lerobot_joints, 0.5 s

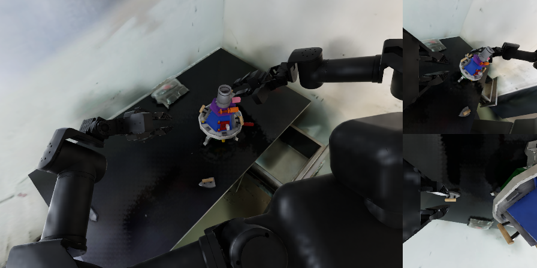R joints 75 -157 -57 -78 -15 0 20, 631 17 59, 47 53 -71, 46 54 71, 29. L joints 65 83 66 -101 34 -27 -60, 417 337 182, 35 -74 -57, -81 7 -58, 21. Camera -29 326 767, 54 -12 -83, -21 -98 1
{"right_j1.pos": 75.1, "right_j2.pos": -156.5, "right_j3.pos": -56.8, "right_j4.pos": -78.1, "right_j5.pos": -15.5, "right_j6.pos": 0.1, "right_j7.pos": 19.6, "right_grip.pos": 30, "left_j1.pos": 64.9, "left_j2.pos": 83.0, "left_j3.pos": 65.9, "left_j4.pos": -100.5, "left_j5.pos": 34.2, "left_j6.pos": -27.0, "left_j7.pos": -60.5, "left_grip.pos": 22}

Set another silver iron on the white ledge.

{"right_j1.pos": 77.4, "right_j2.pos": -159.1, "right_j3.pos": -56.9, "right_j4.pos": -73.7, "right_j5.pos": -15.3, "right_j6.pos": -1.2, "right_j7.pos": 19.1, "right_grip.pos": 31, "left_j1.pos": 64.9, "left_j2.pos": 83.0, "left_j3.pos": 65.9, "left_j4.pos": -100.5, "left_j5.pos": 34.2, "left_j6.pos": -27.0, "left_j7.pos": -60.5, "left_grip.pos": 24}
